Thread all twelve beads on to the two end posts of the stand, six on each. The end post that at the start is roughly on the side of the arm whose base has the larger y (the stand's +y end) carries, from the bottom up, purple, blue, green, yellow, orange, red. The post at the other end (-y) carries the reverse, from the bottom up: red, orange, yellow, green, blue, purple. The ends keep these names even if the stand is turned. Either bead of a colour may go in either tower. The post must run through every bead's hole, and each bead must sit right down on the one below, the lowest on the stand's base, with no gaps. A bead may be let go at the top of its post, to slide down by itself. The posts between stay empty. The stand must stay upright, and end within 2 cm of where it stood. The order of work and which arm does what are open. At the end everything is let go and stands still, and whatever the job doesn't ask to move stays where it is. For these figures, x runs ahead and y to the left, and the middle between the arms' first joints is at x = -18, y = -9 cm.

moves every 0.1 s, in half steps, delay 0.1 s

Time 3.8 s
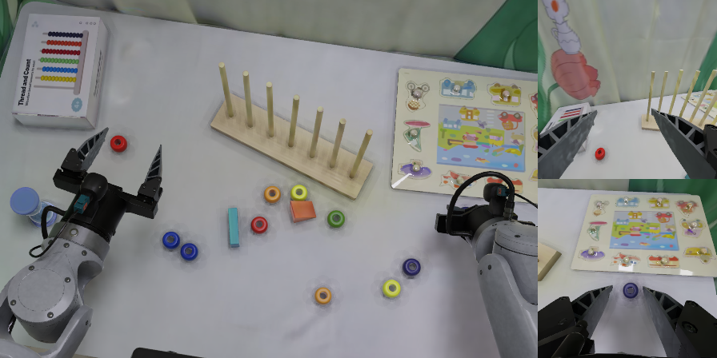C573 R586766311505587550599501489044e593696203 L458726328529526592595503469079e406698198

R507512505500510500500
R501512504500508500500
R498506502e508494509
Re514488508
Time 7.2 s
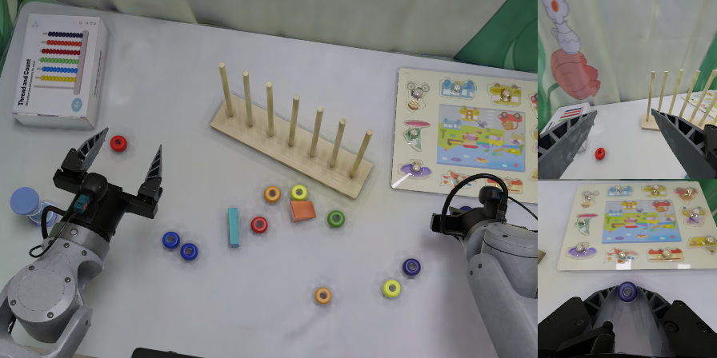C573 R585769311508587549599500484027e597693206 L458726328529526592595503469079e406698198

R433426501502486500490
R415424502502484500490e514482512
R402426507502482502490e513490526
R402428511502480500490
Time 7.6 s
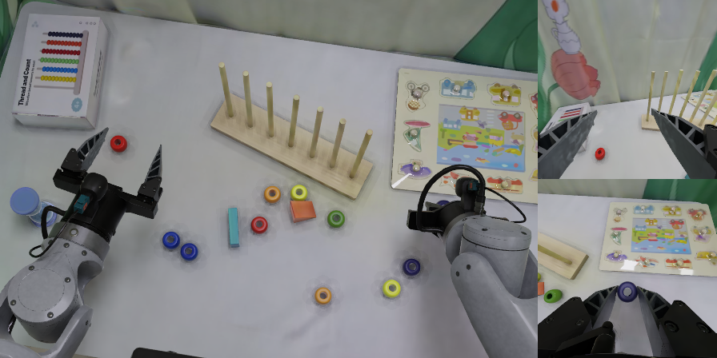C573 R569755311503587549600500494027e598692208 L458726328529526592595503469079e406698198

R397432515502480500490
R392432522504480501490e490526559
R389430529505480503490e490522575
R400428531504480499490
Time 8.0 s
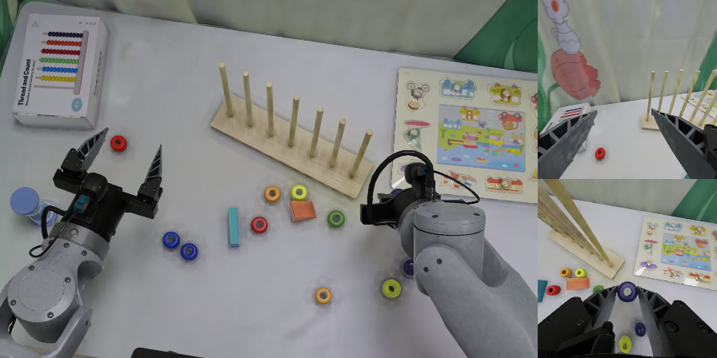C573 R549743313497588548600500507027e596696219 L458726328529526592595503469079e406698198

R395426538504480501490
R392428543505480503490e474510610
R410436542507484503490e485488602
R436446539506486499490
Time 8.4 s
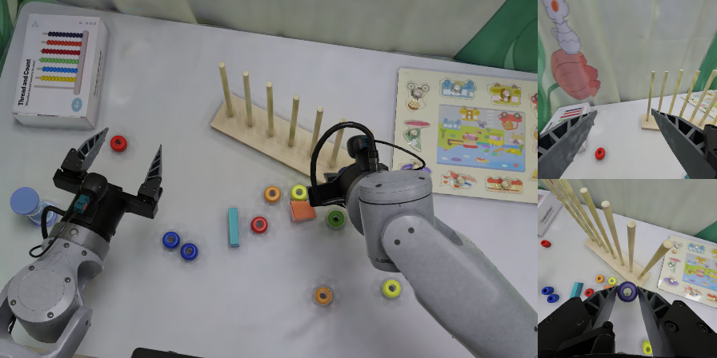C573 R530731319490587548598500519027e591699236 L458726328529526592595503469079e406698198

R439454535504488499490
R456468526502492502490e496474560
R454470526502490502490e500462561
R457466536502490498490
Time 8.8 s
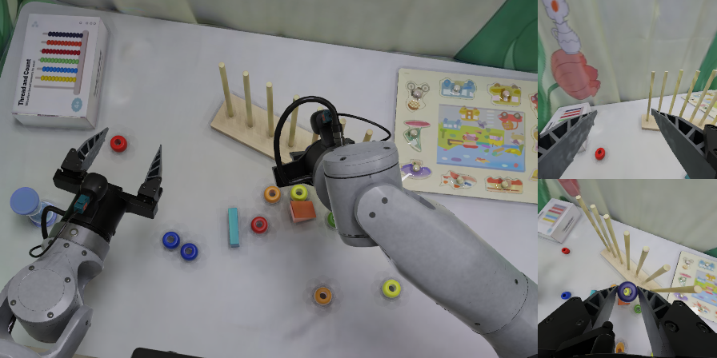C573 R520725324487587547597501526027e588696250 L458726328529526592595503469079e406698198

R446458540502488500490
R458470529504492499490
R459474531504492499490e491458552
R450474539500490500490e486448561
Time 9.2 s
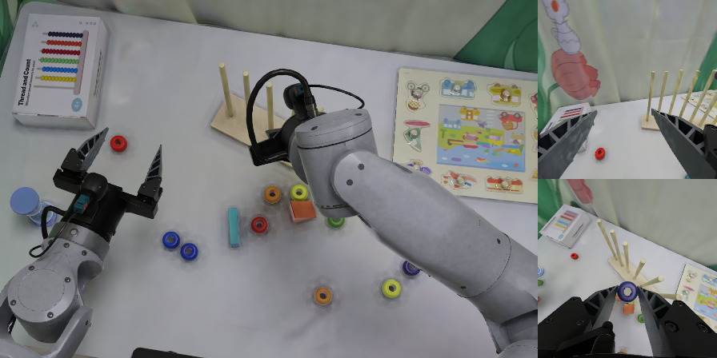C573 R511720330484587546595501532027e584691261 L458726328529526592595503469079e406698198

R450466551502488500490
R461474535502492500490
R461484533502492500490e480464540
R453486545502488500490e475456545
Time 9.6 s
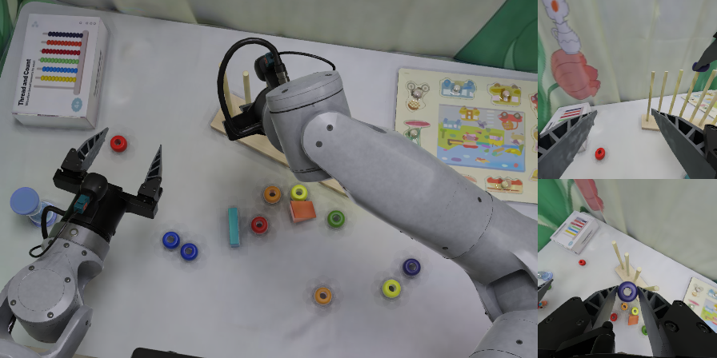C573 R502716338480587545592501538027e579684271 L458726328529526592595503469079e406698198

R454482554502490500490
R464486539502492500490
R469496532e480468528
R471500531e484460527
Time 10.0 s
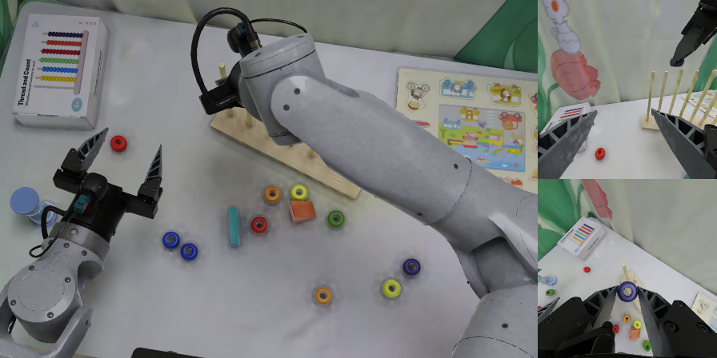C573 R494714346477587544590502543027e574678277 L458726328529526592595503469079e406698198

R481496534
R482498525502496500490
R483500517
R488500512e496460515
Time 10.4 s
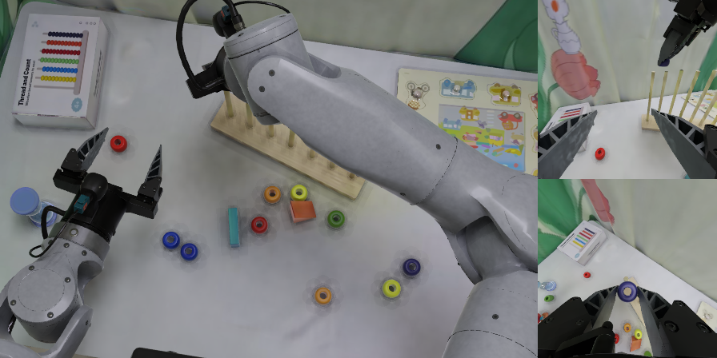C573 R491714351478587545590500544027e571673281 L458726328529526592595503469079e406698198

R488500510e501450516
R499498516
R496500513
R491502510
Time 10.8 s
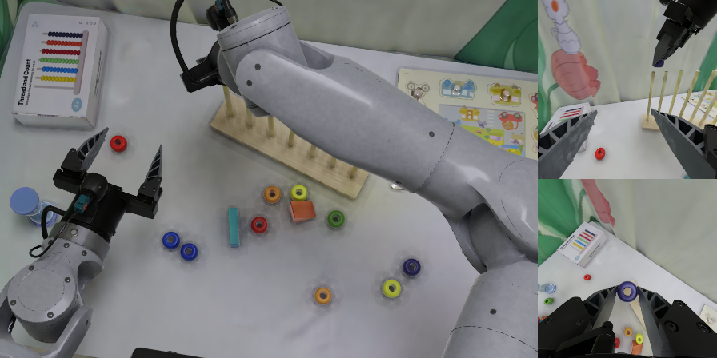C573 R490715354477587545590501544027e571668283 L458726328529526592595503469079e406698198

R490502510e494466511
R491500508e498458511
R501494508
R500496502
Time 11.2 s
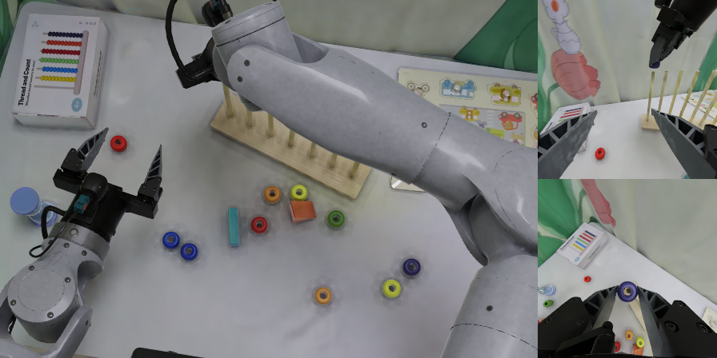C573 R489715355477587545590500544027e570664284 L458726328529526592595503469079e406698198

hold
hold
R498504500
R500510500
R502514500
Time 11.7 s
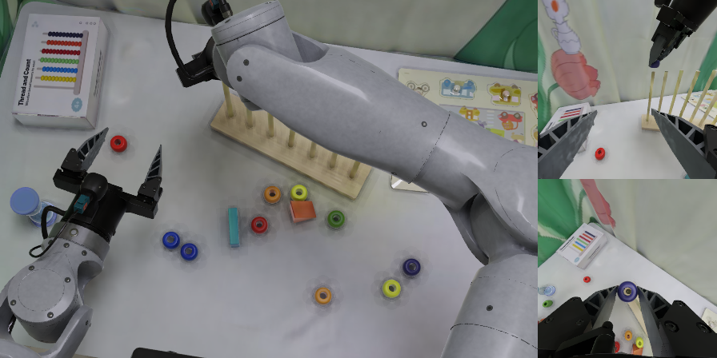C573 R488716355477586545589500545027e570663284 L458726328529526592595503469079e406698198

R502512500e502478502
R502512500e503472504
R507508505
R505508503
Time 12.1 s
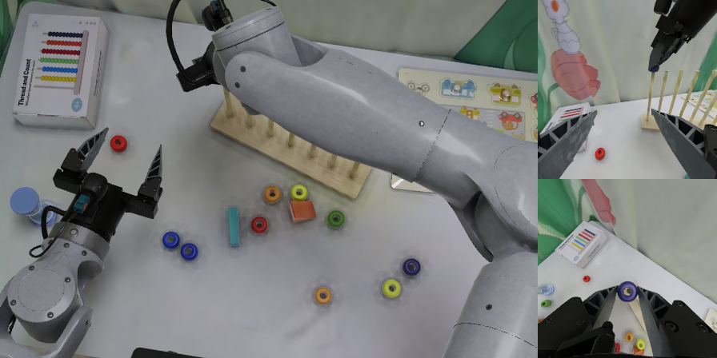C573 R488718355477587545589501545027e570661285 L458726328529526592595503469079e406698198

R502510502
R502514502e498488502
R502512500e498482502
R502508502
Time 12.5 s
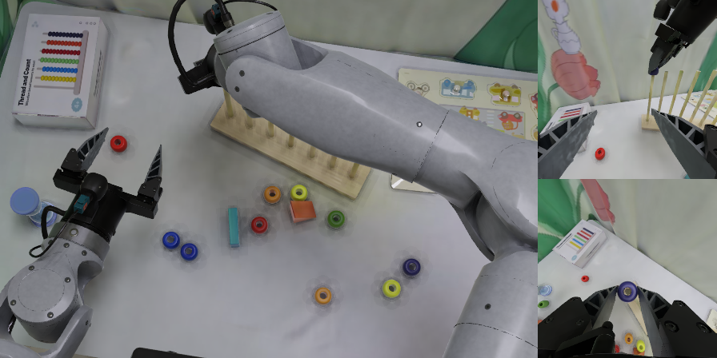C573 R489721355477587545590501544027e570660285 L458726328529526592595503469079e406698198

R500510502
R500510500
R500506498500500498514
R500504500500500500512
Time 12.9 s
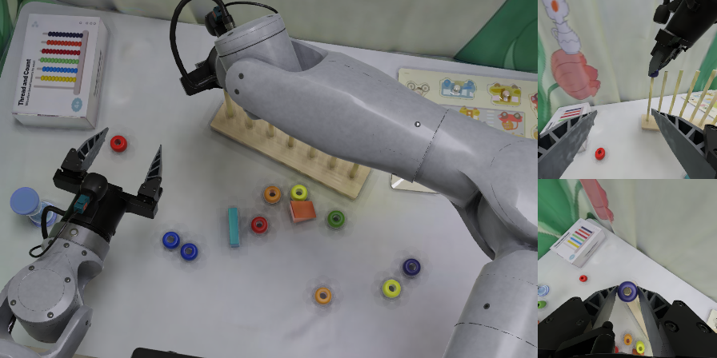C573 R489722355478587545590500544028e570659285 L458726328529526592595503469079e406698198

R500502500500500500509e498486502
R502502500e498486502
hold
hold
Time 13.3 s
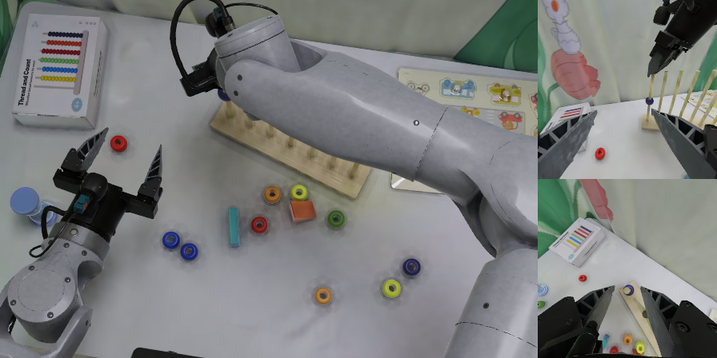C573 R489722355478587545590500544038e570658285 L458726328529526592595503469079e406698198

hold
hold
hold
hold
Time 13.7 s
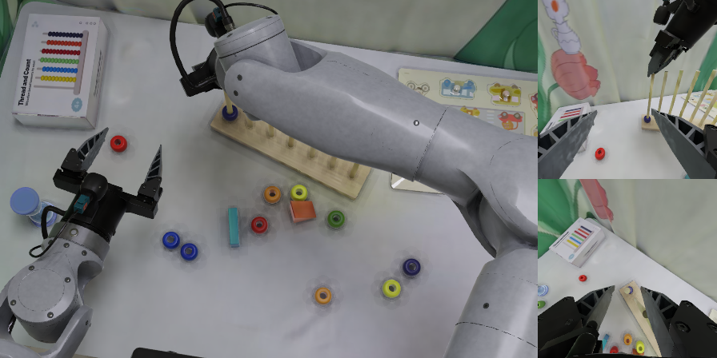C573 R489722355478587545590500544038e570658285 L458726328529526592595503469079e406698198

hold
hold
R497500492 L502504498500500500465
R496498487 L501508496500500500465
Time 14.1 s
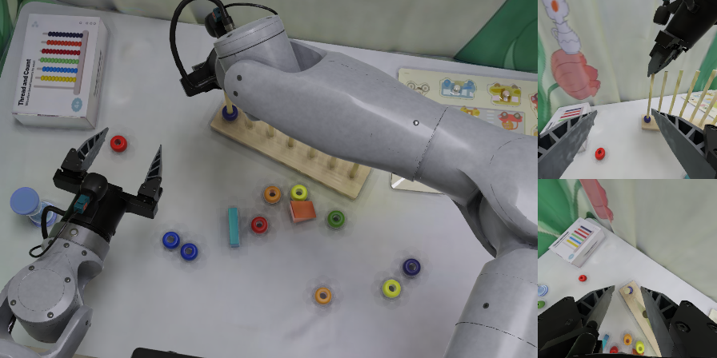C573 R488722355478587545590500544038e570658285 L458726328530526592595503469065e405698198

R498498474500498500506 L502518489496506503479
R500498465500498500506 L504524487495510507500
R498502454 L504530485492520512500
R499508445500496500500 L505534481489530516500
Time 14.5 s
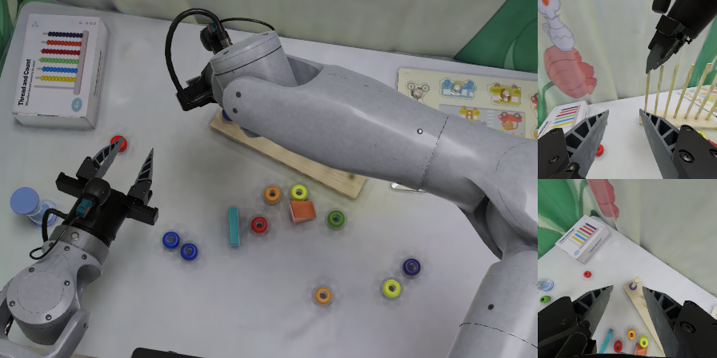C573 R487722348477586545589500545043e573658284 L460731325536531588592505461044e402696200

R500518443498494500500 L501534482487532520500
R505526448500494498500 L501534482487530520500
R508532452500494498500 L501532482489530518500
R508538452 L501534482487532518500
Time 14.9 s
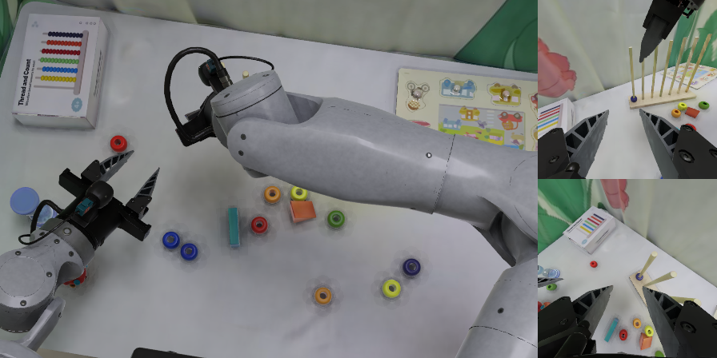C573 R487726337475587544587500550043e576660281 L461737321550544575579512440044e392691207

R513542457498496500500 L501534480487532518500
R513546459498494500500 L501530484489532518500
R516548463500496500500 L501530484489532518500
R516548463500496500500e520536476 L501530484489532518500
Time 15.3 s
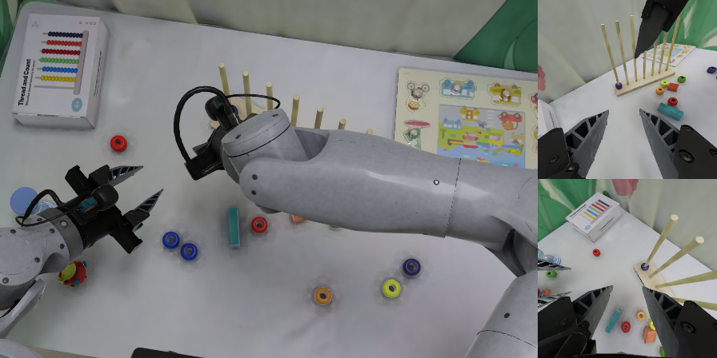C573 R489734329473586543585500553043e580664278 L462744317559557557561514422044e384685216

R518550462498494500500e522536474 L501530482489532518500
R518552464496496501500 L501530482489532518500
R523552466498496498500 L503532481489532518500
R521550466498496498500 L503530481489532518500
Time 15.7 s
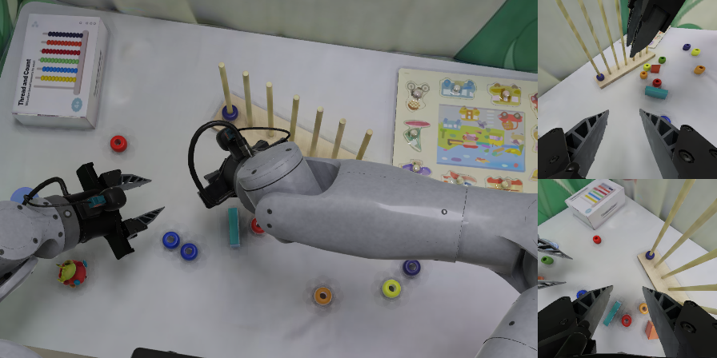C573 R492744322472586542583500556043e584670274 L463751312563569536539513409044e379681229

R523550468498496500500 L503530481489530518500
R523550468498496500500 L501530484489530518500
R525552467498496498500 L503528483489532518500
R523550468500494498500 L504528487489532518500
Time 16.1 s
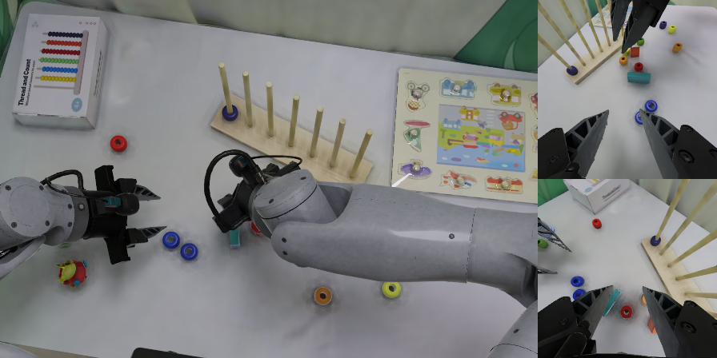C573 R496753316470586540580500560043e587673270 L463758306559580515515507401044e379681240

R522548472e516526473 L504524489491528516500
R518542475498498500500e512526476 L507520493492522512500
R515534479 L507516493493518509500
R512520490 L506508499497510505500
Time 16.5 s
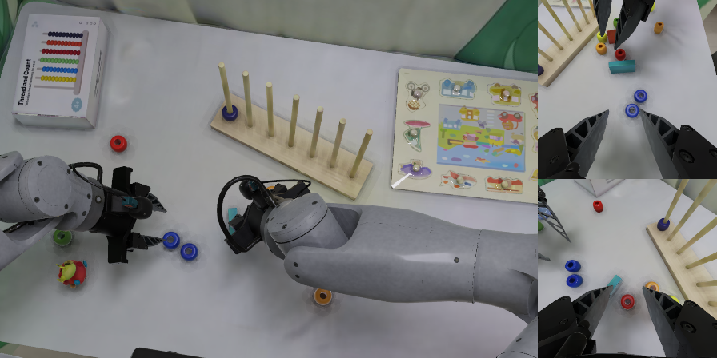C573 R498761311469586540579500562043e589677266 L464763303551586499497501400044e381685247

R509518492 L504506499
R507518495500498500500 L501510496500502502500
R509520492 L503512493498504502500
R509516494 L503508495
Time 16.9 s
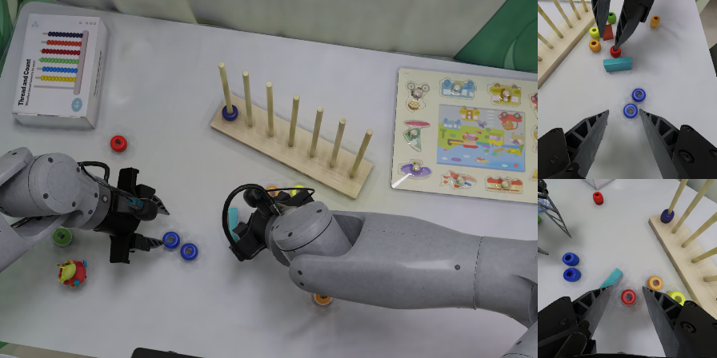C573 R499764310468586539578501563043e590678265 L464765303550587497494500400044e382686249

R507514493 L504506497
R507514495 L502508498
R507514495 L502510498
R508514497 L501508496
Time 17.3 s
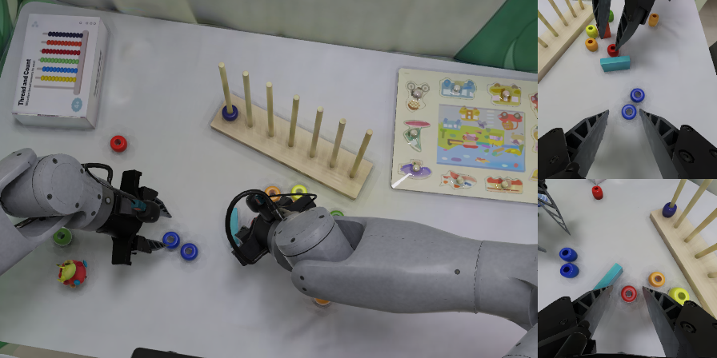C573 R500766308468586539578501563043e590678264 L464766302550587497494500400044e383687249

R506508497 L501504496
R504504499
hold
hold
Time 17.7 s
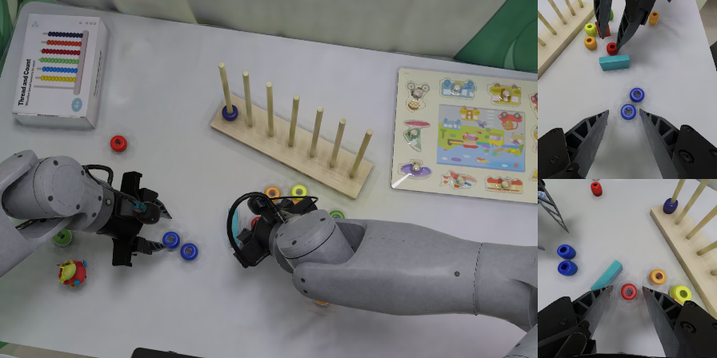C573 R500767308468587539578501562043e590679264 L464766302550587497494500400044e383688249

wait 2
R502506502500500498495 L504506497
R502510502500500498495 L505510495
R500510500 L505510493
R500510500 L503512493
R498510500 L501514496
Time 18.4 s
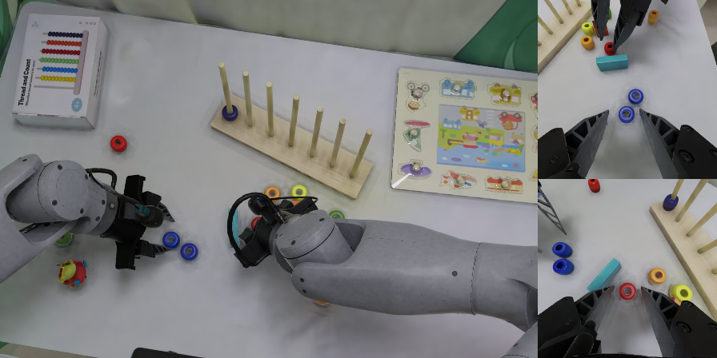C573 R501769308469587539578500562039e589679264 L466768301550586497494500400044e384689249

R500508500 L502512498
R500508498 L500512498
R500510500 L500512500
R498508500 L500510500
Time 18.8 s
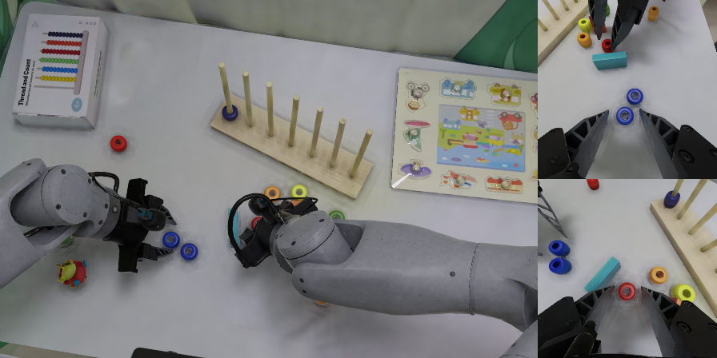C573 R501771308469587539578500562039e589680264 L466771300550586497494500400044e384690248

R498508500 L500510500
R498508498 L500512502
R500508498 L498510502
R500508498 L500510502
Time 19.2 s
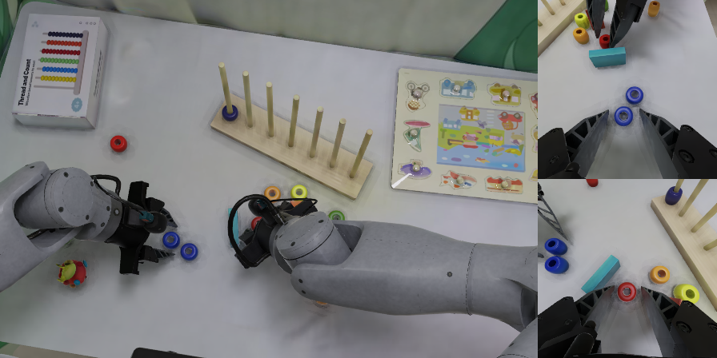C573 R501772308469587539578500562039e588681264 L466773300550586497494500400044e385691248

R500510500 L498512502
R498508500 L500510502
R498504500500500500461 L498504502500500500460
R498502498500500500461 L501500504500500500460
